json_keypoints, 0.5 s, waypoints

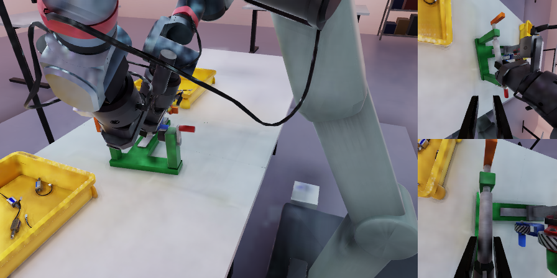R 345 121 133, 42 -3 -91, 21 -97 13, 24. L 279 248 216, 26 -55 -79, 1 -82 58, 21. Camera -87 676 538, 33 -77 -54, -92 -39 -1
{"right": {"points": [294.0, 124.4, 241.4, 340.0, 141.9, 129.7, 349.0, 99.4, 135.4]}, "left": {"points": [247.6, 313.9, 311.3, 279.3, 230.7, 228.3, 278.8, 264.3, 204.6]}}

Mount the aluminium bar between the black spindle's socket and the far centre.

{"right": {"points": [286.9, 122.7, 233.8, 340.9, 130.0, 126.4, 344.9, 110.5, 129.0]}, "left": {"points": [247.8, 314.3, 311.2, 279.2, 231.1, 228.1, 278.9, 264.3, 204.7]}}
